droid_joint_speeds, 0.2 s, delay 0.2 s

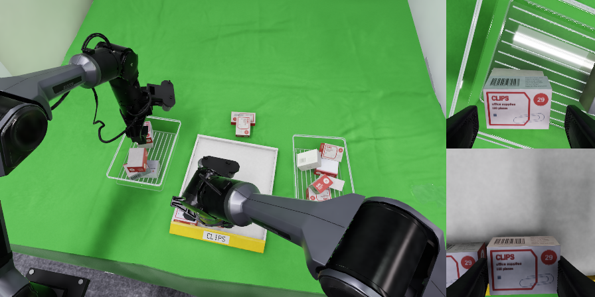R joints 61 118 -72 -15 46 75, 226 14 46, 18 0 -98, -7 -100 -2, 51. L joints -9 124 -91 1 62 59, 418 230 66, 0 1 -100, -95 -32 -1, 67. Camera 12 -38 689, 51 8 -85, 15 -99 0

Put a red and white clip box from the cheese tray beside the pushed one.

[0.00, 0.00, -0.01, 0.00, 0.01, -0.01, 0.59, 0.00, -0.01, 0.00, 0.00, 0.01, 0.00, 0.31]
